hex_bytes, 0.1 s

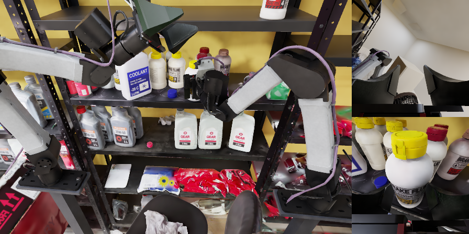R 74 402 771, -23 -4 97, 97 -5 23, 74. L 16 95 458, 82 -56 -10, -48 -60 -64, 62. Camera 460, -1 59 81, 100 1 0

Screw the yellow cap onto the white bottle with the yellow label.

7E77FF7FF8008008009E781680D8017FB8178024BE
